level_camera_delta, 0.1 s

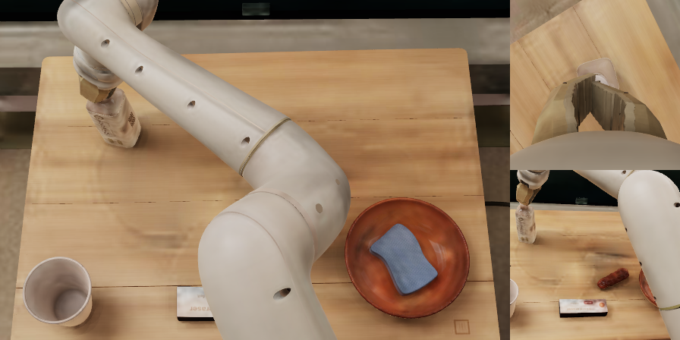R -245 1128 623, -21 97 12, 49 0 87, 33. Camera 1326, 0 92 39, 100 0 0

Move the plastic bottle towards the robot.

R499482499500500500467
